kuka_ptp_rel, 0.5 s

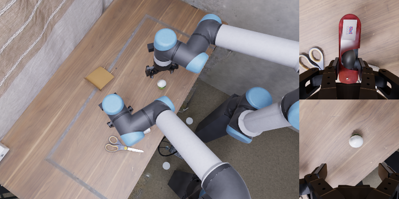R joints -181 -94 111 -107 -90 44, 445 -125 233, -1 -1 -100, -70 -71 1, 85. L joints -207 -81 113 -123 -90 -6, 508 141 135, 1 0 -100, -35 -93 0, 30. Camera 288 256 1132, 15 -26 -95, -87 -50 0

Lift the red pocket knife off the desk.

L: PTP_REL {A1 -5.36, A2 -7.62, A3 5.74, A4 1.91, A5 0.03, A6 14.09}
L: GRIP(0.0)
